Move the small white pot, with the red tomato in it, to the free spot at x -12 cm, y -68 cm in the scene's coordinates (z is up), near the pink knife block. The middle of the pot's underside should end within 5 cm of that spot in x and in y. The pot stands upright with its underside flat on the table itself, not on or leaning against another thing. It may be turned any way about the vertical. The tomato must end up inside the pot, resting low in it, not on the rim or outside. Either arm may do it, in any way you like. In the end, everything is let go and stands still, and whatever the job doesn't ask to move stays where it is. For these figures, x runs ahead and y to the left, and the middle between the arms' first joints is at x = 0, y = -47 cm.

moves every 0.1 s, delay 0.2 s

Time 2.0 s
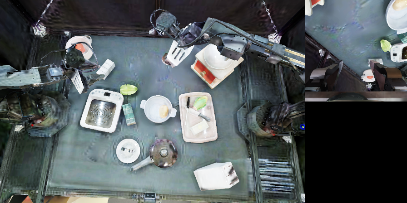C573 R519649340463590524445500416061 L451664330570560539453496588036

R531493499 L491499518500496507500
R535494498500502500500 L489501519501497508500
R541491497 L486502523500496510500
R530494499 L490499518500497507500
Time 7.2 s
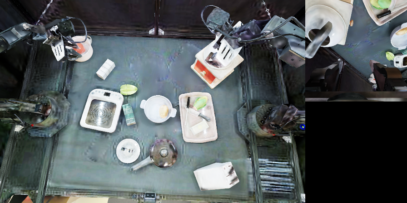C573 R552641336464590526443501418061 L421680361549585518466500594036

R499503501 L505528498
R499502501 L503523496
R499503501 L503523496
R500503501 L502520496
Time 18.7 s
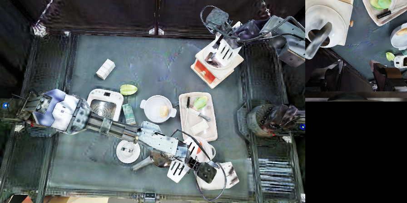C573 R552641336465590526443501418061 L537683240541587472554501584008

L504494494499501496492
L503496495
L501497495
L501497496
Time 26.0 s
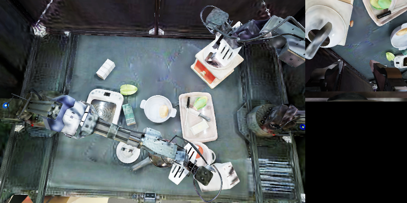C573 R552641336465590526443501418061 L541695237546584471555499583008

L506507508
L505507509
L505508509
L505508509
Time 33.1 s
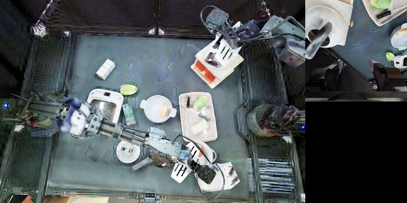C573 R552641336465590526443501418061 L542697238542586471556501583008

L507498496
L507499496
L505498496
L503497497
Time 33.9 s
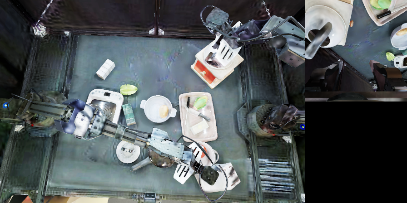C573 R552641336465590526443501418061 L544697237542586471556501583008

L492492501
L493493500
L496495500
L497498500
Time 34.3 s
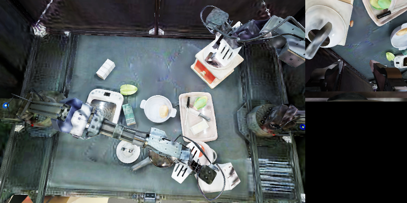C573 R552641336465590526443501418061 L543697238542586471555501583008

L498500500
L498502500
L497504499
L497505500
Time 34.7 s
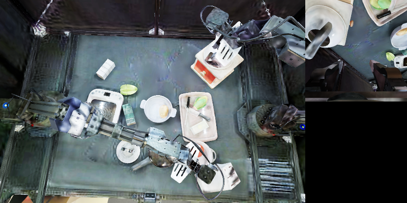C573 R552641336465590526443501418061 L542697238543585471555500583008

L497506500
L497505500
L496504500
L496505500
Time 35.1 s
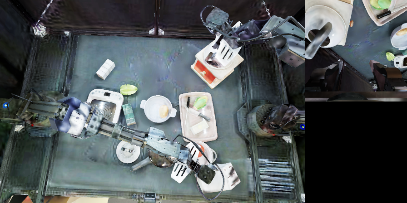C573 R552641336465590526443501418061 L543697238544585471555500583008

L497504500
L496505500
L496505500
L496505499
L496505500
L496505500
L497502499
L498499499
L498498498
L498496498
L500496498500500499526
L500496498500500499526
L500496497500500499519
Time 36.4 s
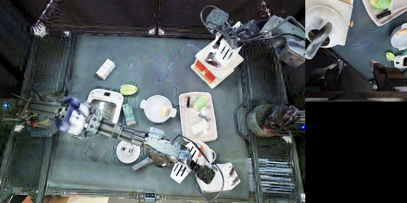C573 R552641336465590526443501418061 L542697238543586471556501583011

L500496498
L499496498
L500496498
L500497499
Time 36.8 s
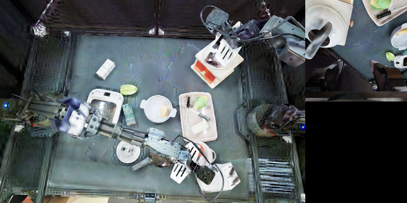C573 R552641336465590526443501418061 L542697237543586471556500583033

L499490497
L498485496
L499469497
L500451497
L503430497499500497500
L503420497499500497500
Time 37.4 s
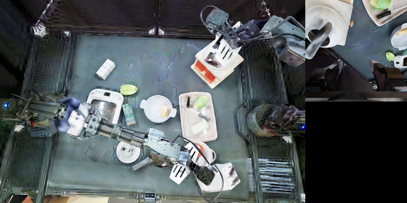C573 R552641336465590526443501418061 L541695237541587472556501583033

L496418504498499497500
L488420510498497496500
L481437518498495496500
L476456525499494496500
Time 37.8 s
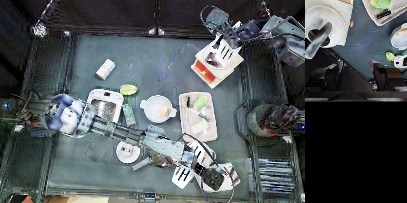C573 R552641336465590526443501418061 L540674237541586471556501583033

L473471530499494497500
L481481524499495498500
L480485524499495498500
L474489525499494498500
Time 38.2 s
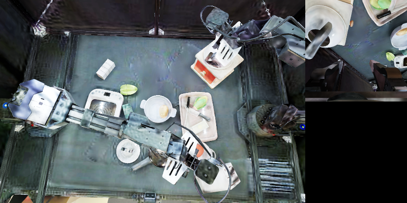C573 R552641336465590526443501418061 L532659243546584472551500586033

L470488529499494498500
L478489523499495498500
L478491525499495498500
L473493526499494499500
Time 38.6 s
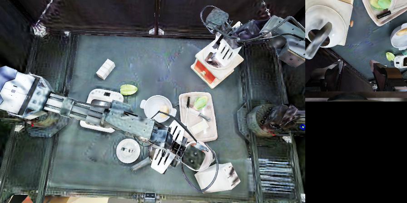C573 R552641336465590526443501418061 L524656251549583474547500588033

L471491528499494499500
L478494523499495499500
L480497521499495499500
L482498518500496499500
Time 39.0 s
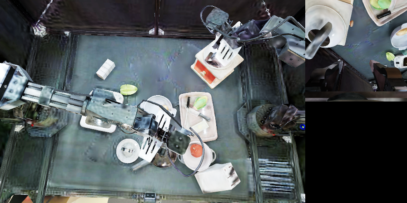C573 R552641336465590526443501418061 L516652259552582476542500591033

L483498516500496500500
L486499514499497500500
L488500513
L490501512500497500500
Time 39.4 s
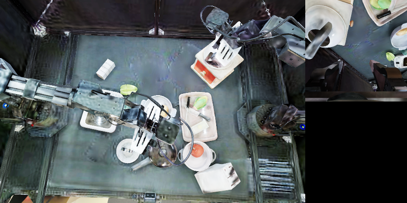C573 R552641336465590526443501418061 L510650265554581478538500592033

L492503510
L492503509
L493502509
L493502509499498501500
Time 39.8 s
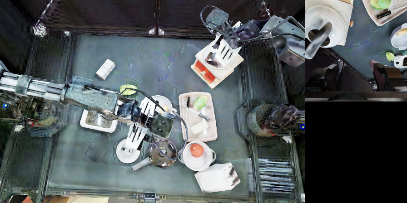C573 R552641336465590526443501418061 L507649267555581479537500593033

L494503508
L496504505
L497505503
L498505503
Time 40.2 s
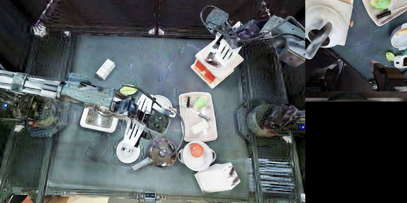C573 R552641336465590526443501418061 L506649269556580479535500594033

L498506503
L498504503
L498505503
L498505503
L498505503
L498505503
L499503502
L500502502
hold
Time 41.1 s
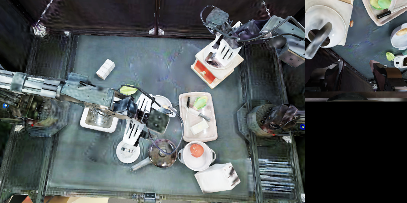C573 R552641336465590526443501418061 L505649270555581479535501594033

hold
hold
hold
hold
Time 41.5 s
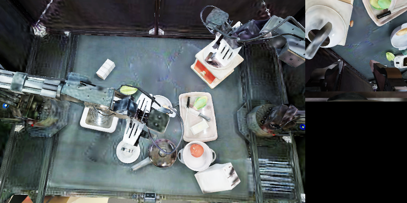C573 R552641336465590526443501418061 L505650270555581479535501594033

hold
hold
hold
hold
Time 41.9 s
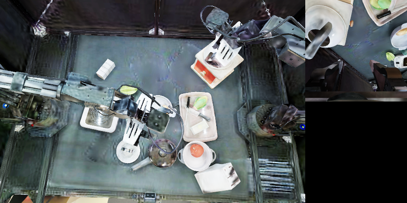C573 R552641336465590526443501418061 L505650270555581479535501594033

hold
hold
hold
hold
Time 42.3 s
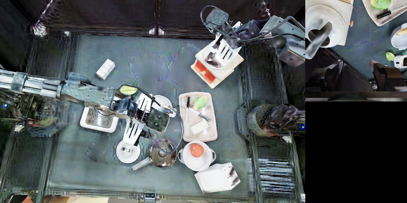C573 R552641336465590526443501418061 L505650270555581479535501594033

done
